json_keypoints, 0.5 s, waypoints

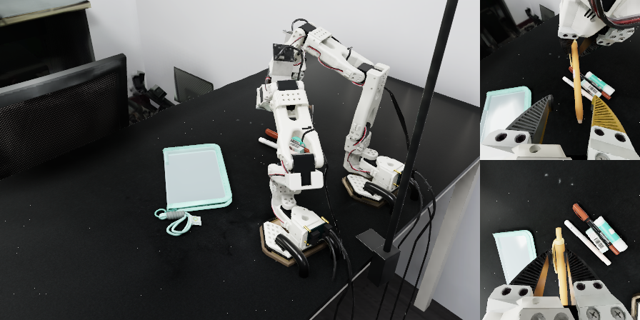R 216 -66 143, 36 8 -93, -56 -78 -28, 13. L 154 7 165, 67 -44 -60, -60 -79 -9, 41. Camera -404 556 587, 63 -52 -58, -64 -77 0
{"right": {"points": [173.0, -75.3, 254.6, 225.2, -52.6, 147.7, 206.7, -78.6, 138.3]}, "left": {"points": [74.3, 60.1, 236.6, 136.1, -16.9, 162.0, 172.7, 31.1, 167.5]}}

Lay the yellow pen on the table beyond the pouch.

{"right": {"points": [170.7, -78.0, 264.7, 219.4, -61.3, 155.9, 207.4, -76.1, 150.1]}, "left": {"points": [81.4, 49.1, 225.0, 140.9, -31.0, 151.9, 179.3, 15.0, 157.5]}}
